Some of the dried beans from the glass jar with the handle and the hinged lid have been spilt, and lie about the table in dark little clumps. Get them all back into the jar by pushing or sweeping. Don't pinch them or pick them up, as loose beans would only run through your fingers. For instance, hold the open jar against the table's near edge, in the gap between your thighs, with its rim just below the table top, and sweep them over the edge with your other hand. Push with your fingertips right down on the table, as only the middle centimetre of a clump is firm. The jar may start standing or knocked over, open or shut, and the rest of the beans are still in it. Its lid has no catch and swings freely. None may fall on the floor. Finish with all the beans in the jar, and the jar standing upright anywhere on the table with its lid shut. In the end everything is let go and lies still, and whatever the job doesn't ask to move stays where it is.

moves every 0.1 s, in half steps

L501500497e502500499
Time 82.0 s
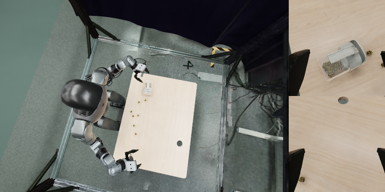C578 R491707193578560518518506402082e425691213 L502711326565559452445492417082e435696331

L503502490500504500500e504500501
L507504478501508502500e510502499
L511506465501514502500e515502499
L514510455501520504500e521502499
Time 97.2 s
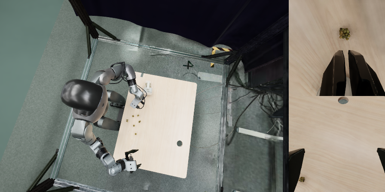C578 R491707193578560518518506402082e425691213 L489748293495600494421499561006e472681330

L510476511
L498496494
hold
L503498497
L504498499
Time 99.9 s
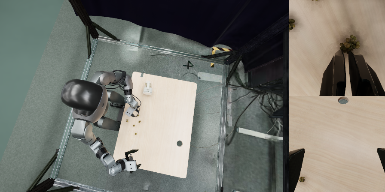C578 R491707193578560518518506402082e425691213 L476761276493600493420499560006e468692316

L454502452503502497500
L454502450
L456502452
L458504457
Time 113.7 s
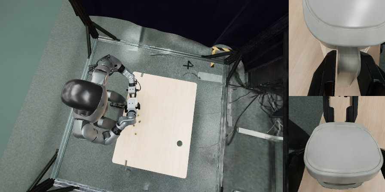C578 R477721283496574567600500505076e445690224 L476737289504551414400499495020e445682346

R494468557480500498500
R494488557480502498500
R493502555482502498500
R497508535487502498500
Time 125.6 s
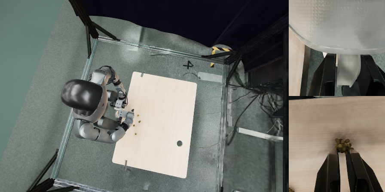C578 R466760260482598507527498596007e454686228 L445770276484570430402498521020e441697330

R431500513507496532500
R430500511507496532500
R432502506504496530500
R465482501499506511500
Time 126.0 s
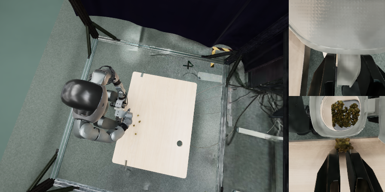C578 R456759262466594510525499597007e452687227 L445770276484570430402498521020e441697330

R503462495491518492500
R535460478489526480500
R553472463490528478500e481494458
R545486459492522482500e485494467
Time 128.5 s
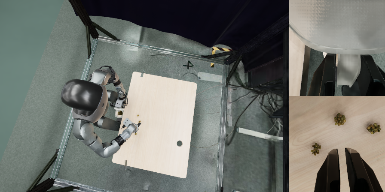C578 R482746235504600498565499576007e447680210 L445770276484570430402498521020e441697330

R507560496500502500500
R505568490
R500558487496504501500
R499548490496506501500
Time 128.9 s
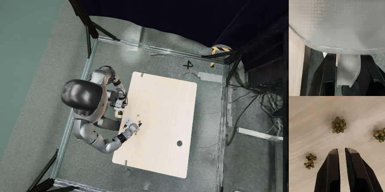C578 R483755235504600498567499574007e448683214 L445770276484570430402498521020e441697330

R496538495
R492530496
R476518510499498503500
R459512529502496506500
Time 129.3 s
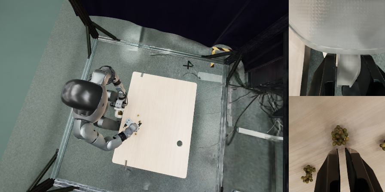C578 R481759236504600498568499573007e448685217 L445770276484570430402498521020e441697330

R448504541508494510500
R450500545511494513500
R448502545513494514500
R445502548515494518500
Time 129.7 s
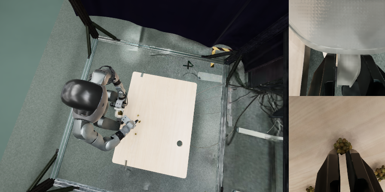C578 R474759242498600503566499575007e445687216 L445770276484570430402498521020e441697330

R443502549515494520500
R441502550516492522500
R437502551518490523500
R437502551518490523500
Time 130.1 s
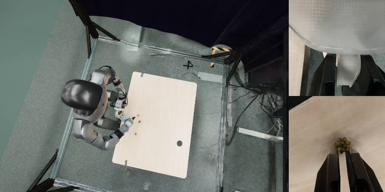C578 R466760250487599511563499577007e444688217 L445770276484570430402498521020e441697330

R435502552520488527500
R435500552522486528500
R434502543521482531500
R438502540520478533500
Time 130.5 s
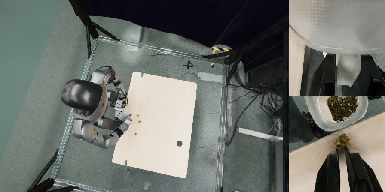C578 R456760257471594520556499583007e444689219 L445770276484570430402498521020e441697330

R458482525506480513500
R474462511495486491500
R515460495490490478500
R550472491492490477500
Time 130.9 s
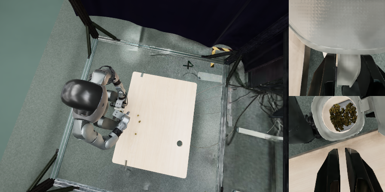C578 R456754259474595517549498587007e444688218 L445770276484570430402498521020e441697330

R569482481491492480500
R547490484494496487500
R546498480492496488500
R557500476491494486500
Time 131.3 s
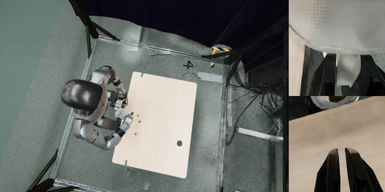C578 R466752255483598511546498589007e448686218 L445770276484570430402498521020e441697330

R574500470490494482500
R549500481494496489500
R549504481494496487500
R558504478493494485500
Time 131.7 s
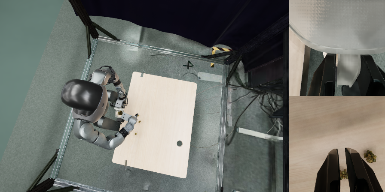C578 R477752251493600507543497590007e453683220 L445770276484570430402498521020e441697330

R575504472489492480500
R549506477492494488500
R549512477492496488500
R559516474491496486500
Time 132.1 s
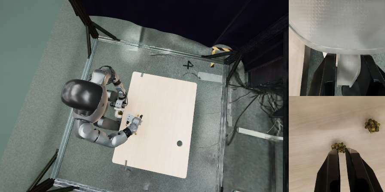C578 R489752248502600502540497592007e457681223 L445770276484570430402498521020e441697330

R576518464487494481500
R549516471489496487500
R522526471486496484500
R505536484483492476500
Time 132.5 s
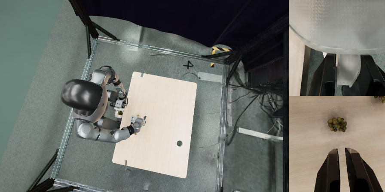C578 R496756245512599497537498593007e460680230 L445770276484570430402498521020e441697330

R503534495487492479500
R503524501492494488500
R481512506499498503500
R456508507501500510500
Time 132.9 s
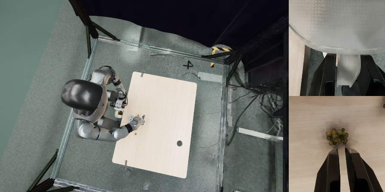C578 R494760245517598494534500594007e458683230 L445770276484570430402498521020e441697330

R440502516506498517500
R437500532510498522500
R434500535512498528500
R433500531512500530500
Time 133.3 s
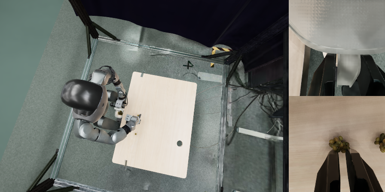C578 R485760249506600498534500594007e455684226 L445770276484570430402498521020e441697330

R429500528512500530500
R430500530512500530500
R430500530513500532500
R430500530513500532500
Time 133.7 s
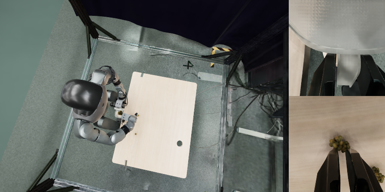C578 R474760253489599504534500594007e454685225 L445770276484570430402498521020e441697330

R428500531513500532500e483518506
R430500530513500532500e482518508
R434498529512500530500
R435498526510500530500
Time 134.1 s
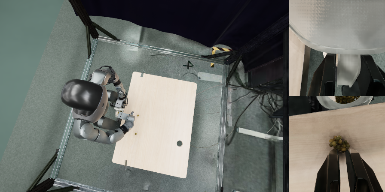C578 R462760257472596511534500594007e451688226 L445770276484570430402498521020e441697330

R432498529513500532500
R431500526511502532500
R464480512504496507500
R498462501497488484500
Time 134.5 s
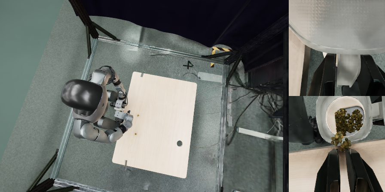C578 R455758258463592513534500594007e449689226 L445770276484570430402498521020e441697330

R543460502495484466500
R568472508494482464500
R557486506495488474500
R560492503495488474500
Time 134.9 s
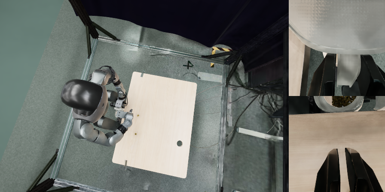C578 R465753259480598507525498597007e451686223 L445770276484570430402498521020e441697330

R566496503495488472500
R559498501494488475500
R557502500494488475500
R559502499494488475500
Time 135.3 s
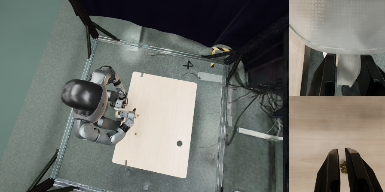C578 R476752259496600504517497598007e454684225 L445770276484570430402498520020e441697330

R558500497494490477500
R566474496493488473500
R580448498491486467500
R556456504494488475500
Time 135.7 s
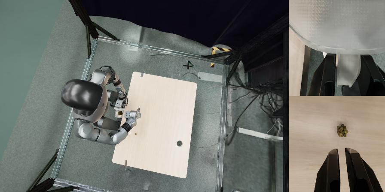C578 R489747259513599500509499600007e458681226 L445770276484570430402498520020e441697330

R525478504498494488500
R503496503
hold
hold
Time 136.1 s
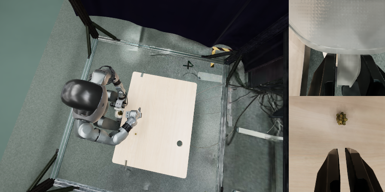C578 R490745259516599499508499600007e459680226 L445770276484570430402498520020e441697330

hold
R508528506
R518556504499498498500
R520566495
R512560485494500496500
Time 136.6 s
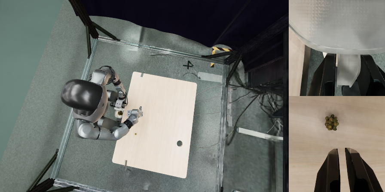C578 R493753261517599501507498600007e459682233 L445770276484570430402498521020e441697330

R506552481494500496500
R502540487
R496530489
R471518491497500505500
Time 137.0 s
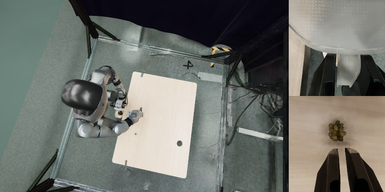C578 R493759260518598500508498600007e458683237 L445770276484570430402498520020e441697330

R451510491497500510500
R434504504500498519500
R432500511503500527500
R429500509504500530500
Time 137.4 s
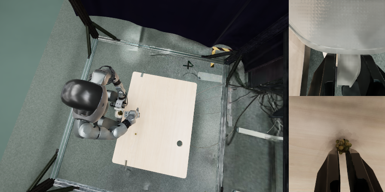C578 R484760260509600499508500600007e456685233 L445770276484570430402498520020e441697330

R427500508505502532500
R425502509505502532500
R425500509503502535500
R425500509503500535500
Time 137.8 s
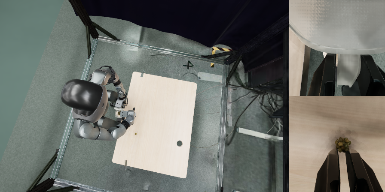C578 R472760261491600501509500600007e455686231 L445770276484570430402498520020e441697330

R424500507503500535500
R424502505503502535500
R425502504503502535500
R427500504503502533500
